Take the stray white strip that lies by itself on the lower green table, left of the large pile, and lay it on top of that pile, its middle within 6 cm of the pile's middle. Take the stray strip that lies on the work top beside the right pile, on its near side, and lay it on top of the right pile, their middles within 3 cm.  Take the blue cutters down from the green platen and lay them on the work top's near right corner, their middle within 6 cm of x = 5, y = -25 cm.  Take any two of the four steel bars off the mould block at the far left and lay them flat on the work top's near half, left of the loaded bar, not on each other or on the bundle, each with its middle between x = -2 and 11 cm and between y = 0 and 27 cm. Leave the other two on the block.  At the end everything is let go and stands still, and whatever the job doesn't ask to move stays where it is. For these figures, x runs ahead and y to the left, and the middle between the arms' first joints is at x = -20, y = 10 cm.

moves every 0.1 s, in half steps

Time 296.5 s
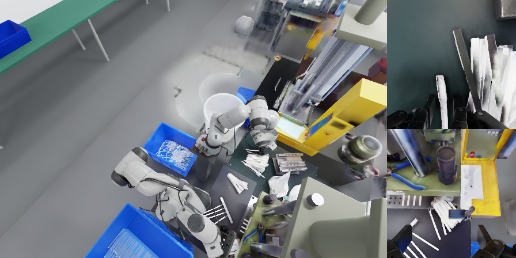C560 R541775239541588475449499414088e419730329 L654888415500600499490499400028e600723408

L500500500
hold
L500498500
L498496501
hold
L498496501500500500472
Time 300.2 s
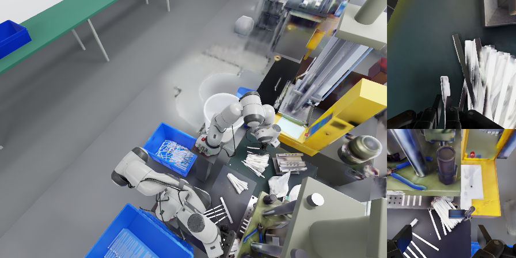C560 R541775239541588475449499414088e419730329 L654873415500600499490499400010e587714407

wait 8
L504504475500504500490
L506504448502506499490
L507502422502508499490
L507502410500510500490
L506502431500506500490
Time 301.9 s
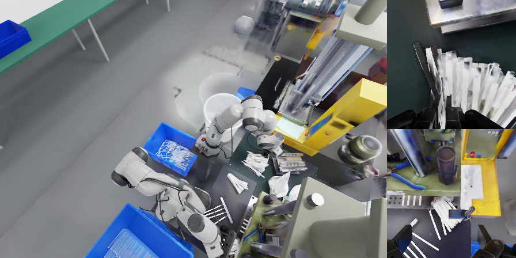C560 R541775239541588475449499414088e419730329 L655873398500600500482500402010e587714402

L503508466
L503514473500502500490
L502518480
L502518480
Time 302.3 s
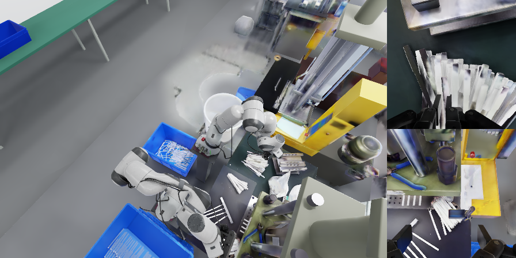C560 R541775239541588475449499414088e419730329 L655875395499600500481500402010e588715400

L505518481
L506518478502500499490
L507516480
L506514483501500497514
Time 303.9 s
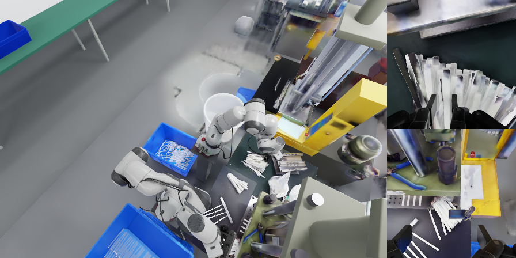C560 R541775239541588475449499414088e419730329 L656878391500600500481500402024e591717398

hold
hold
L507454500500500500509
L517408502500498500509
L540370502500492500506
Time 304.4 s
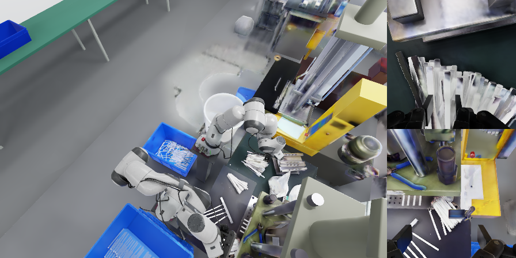C560 R541775239541588475449499414088e419730329 L658874391501600499482500402033e589716399

L558344501501486502500
L572352500502484503500
L580370502502484503500
L581408503505484504500
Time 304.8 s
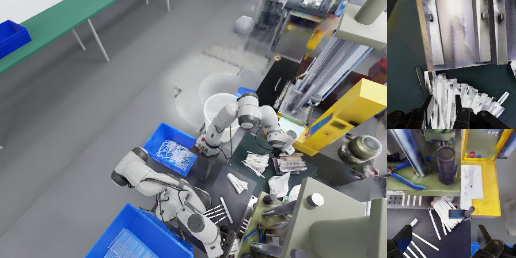C560 R541775239541588475449499414088e419730329 L670853391502600498490498401033e581710403

L582440505505486504500
L583466507506488506500
L589486510506488506500
L597500510507488508500
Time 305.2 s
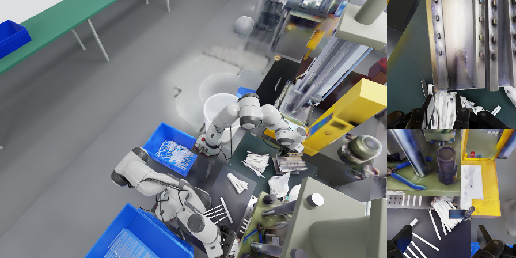C560 R541775239541588475449499414088e419730329 L682846391503600498495498400033e583712403

L601506510506488506500
L576508506504490507500
L571508507504490507500
L564506506504492507500
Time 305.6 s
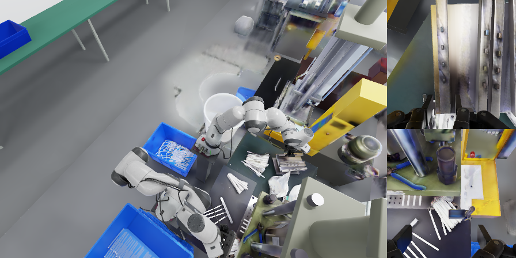C560 R541775239541588475449499414088e419730329 L693847391502600499500499400033e591717400

L563504505503492505500
L547502505503494505500
L540504504503494505500
L534504503501496506500
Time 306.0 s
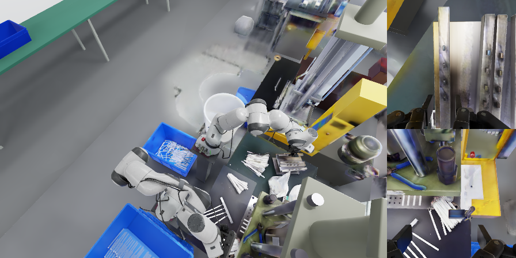C560 R541775239541588475449499414088e419730329 L700848392502600499502499400033e596721399

L533504504501496506500
L530504503501498506500
L527504503
L524504502
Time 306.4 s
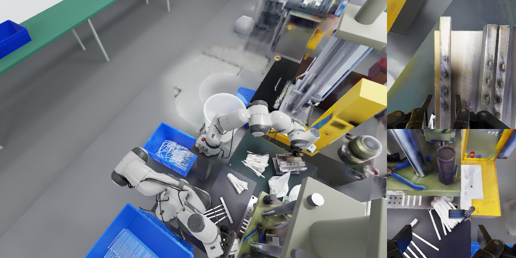C560 R541775239541588475449499414088e419730329 L704849392502600500503499400033e599724398

L523502500
L523502500
L516500500
L512498500
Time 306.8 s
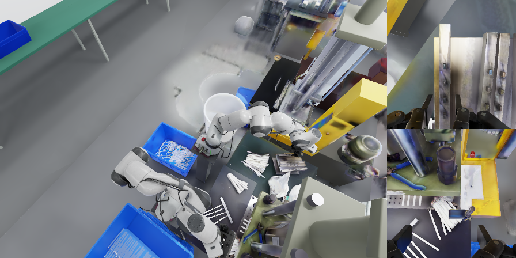C560 R541775239541588475449499414088e419730329 L707850392502600500503500400033e601726398

L505498501
L503496501
L501496502
L501494502
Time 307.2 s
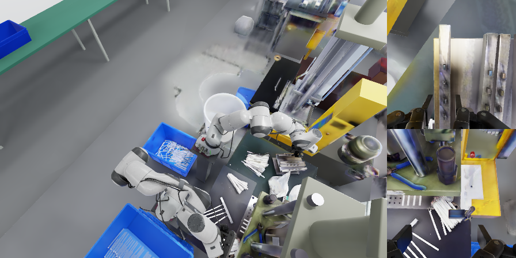C560 R541775239541588475449499414088e419730329 L707850392501600500503500400033e601726398

L503496501
hold
hold
hold
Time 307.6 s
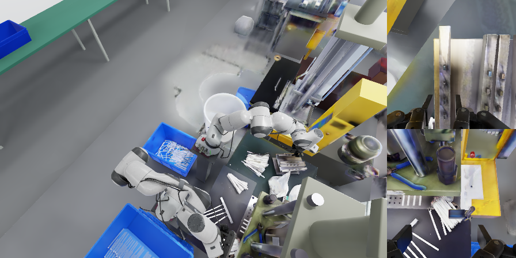C560 R541775239541588475449499414088e419730329 L707850392499600500503500400033e602727398

hold
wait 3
L505510501
L513522502502502499500
L513534502
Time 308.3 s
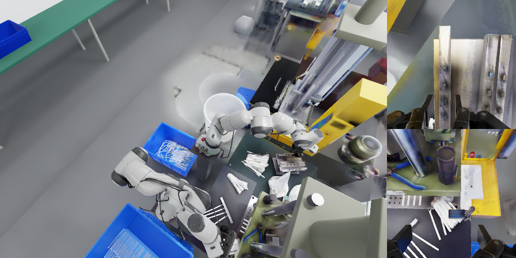C560 R541775239541588475449499414088e419730329 L708851392499600500503500400033e603728398

L510542501
L510542501
L512540500
L513532499
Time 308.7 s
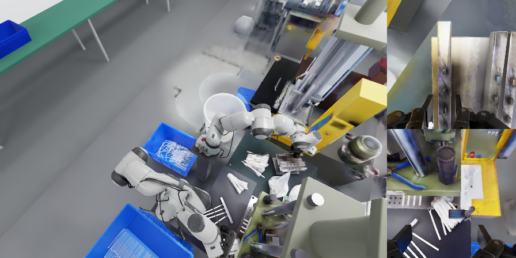C560 R541775239541588475449499414088e419730329 L707857392497600501503501400033e605731397

L513526499499502494500
L513516499499502494467
L512510497497502495467
L511504498497502495470
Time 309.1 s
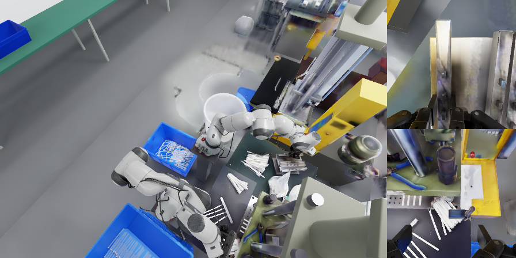C560 R541775239541588475449499414088e419730329 L708859392497600501503501400019e606732397

L511502498497502495479
L511502498499502494484
L511500498499502494484
L509500499500500496484
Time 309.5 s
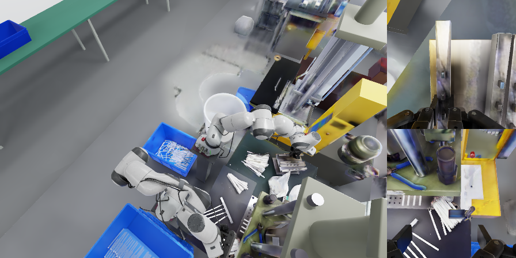C560 R541775239541588475449499414088e419730329 L708859392498600501502501400016e606732397

L504498500
L500480500
L496462500
L496430500
L496400500
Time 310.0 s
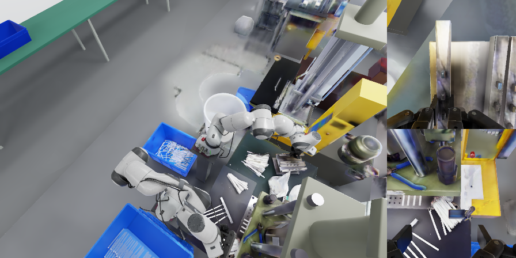C560 R541775239541588475449499414088e419730329 L709857392500600500502500400016e605731397

L492406502
L487426505
L482452508
L480472509
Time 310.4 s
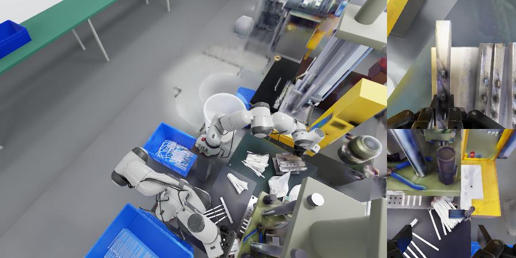C560 R541775239541588475449499414088e419730329 L711849391501600498502498400016e603728398

L478480510
L480480509
L482480508
L486480504
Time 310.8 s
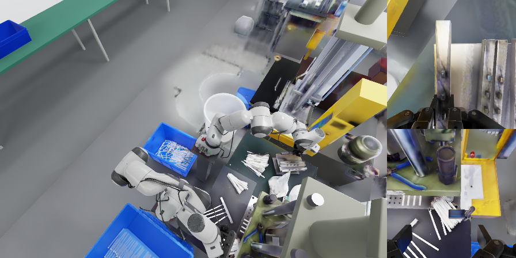C560 R541775239541588475449499414088e419730329 L709848392500600500501500400016e602727398

L488486500
L492494498
L497500499
L500504500
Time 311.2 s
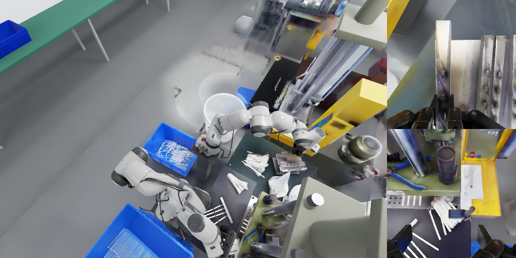C560 R541775239541588475449499414088e419730329 L708846392499600500502500400016e601726398

L503504501
L505504501
L505502501
L505502501
L476502495499508498490
L447502492499514498490
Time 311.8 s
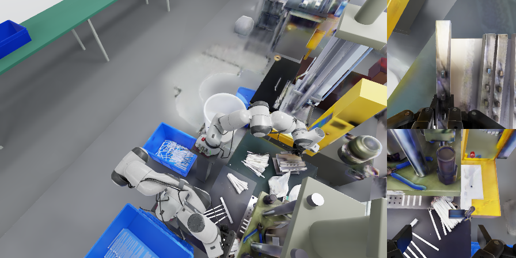C560 R541775239541588475449499414088e419730329 L707847392499600501502501400016e601726398

L420502487499520498490
L404496482498526497490
L396492480496528498490
L391490481496528498490
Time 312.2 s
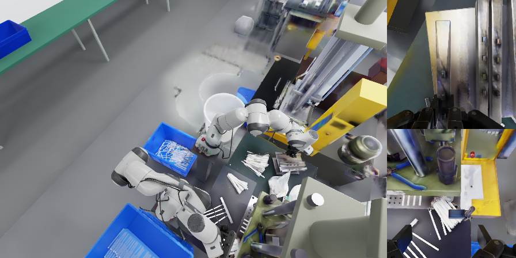C560 R541775239541588475449499414088e419730329 L694848390498600502492502400016e593719399

L390488483495528496490
L392490482495528496490
L392490482495528496490
L393488480495528496490
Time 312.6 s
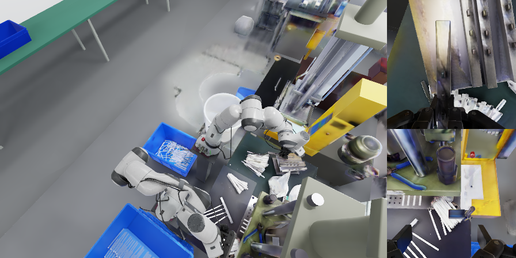C560 R541775239541588475449499414088e419730329 L679848388497600502481501402016e584713401

L395488476495528496490
L398488472495528496490
L400488468497528495490
L404488466497526495490
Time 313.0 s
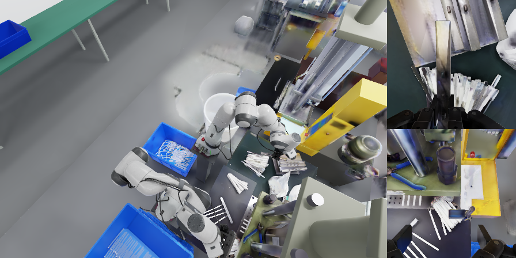C560 R541775239541588475449499414088e419730329 L664849385497600502470501405016e575708404

L406488462496526493490
L407488460494524494490
L410488458494524494490
L411488455495522496490
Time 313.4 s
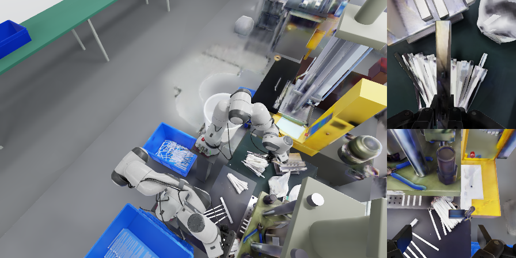C560 R541775239541588475449499414088e419730329 L650849380497600502460501408016e567705407

L414488453497522495490
L417490449497522495490
L419490445496520493490
L420490443496518493490
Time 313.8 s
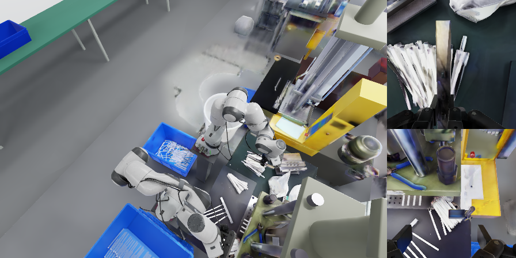C560 R541775239541588475449499414088e419730329 L637849373497600502450501413016e560703409

L423490441496516493490
L424490438496516493490
L427490436495514496490
L427490436495514496490
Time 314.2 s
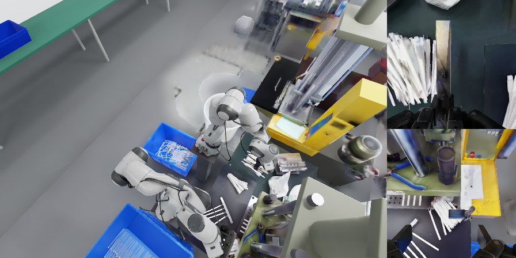C560 R541775239541588475449499414088e419730329 L624850365498600502443501418016e555702410

L428492433495514496490
L427492431495514496490
L426492430495512496490
L426492430494512497490
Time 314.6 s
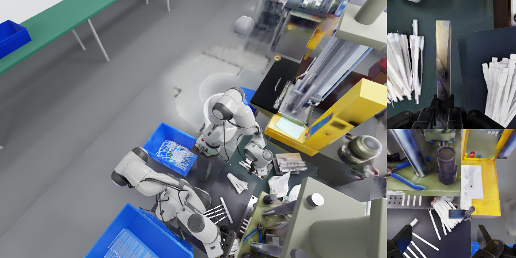C560 R541775239541588475449499414088e419730329 L613850356498600504437502423016e551701410

L427494427494512497490
L427494427494512497490
L425494428494512497490
L424494426494512497490
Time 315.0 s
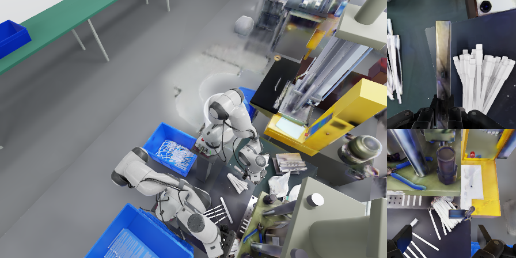C560 R541775239541588475449499414088e419730329 L601851347499600504431502428016e548701409

L424494426492512498490
L424494426492512498490
L425494428493512500490
L424496426495512499490
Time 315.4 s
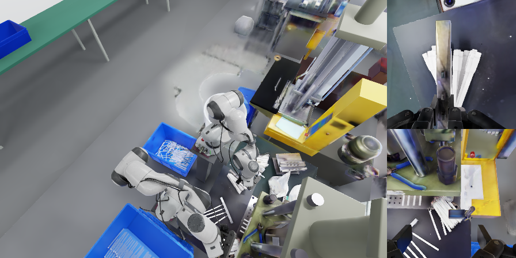C560 R541775239541588475449499414088e419730329 L590851339500600503426502433016e546701407

L423498425495512499490
L423498420494512501490
L424500417494512501490
L424504415495512503490
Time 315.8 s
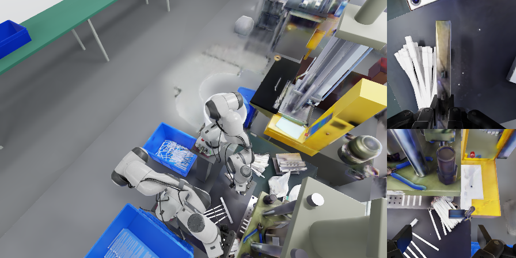C560 R541775239541588475449499414088e419730329 L578851331501600502421502439016e545701406

L424516415495512503490
L424528415495512503490
L441552428497510502490
L458568441498506504490
